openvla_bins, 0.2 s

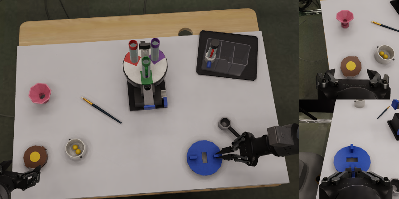R 197 162 1121, -69 28 66, -7 -94 32, 8. L -339 177 1072, 9 -22 97, 99 16 -5, 80. Camera 1147, 0 -32 -95

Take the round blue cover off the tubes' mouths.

129 129 131 128 128 128 0 128 128 128 128 128 128 198
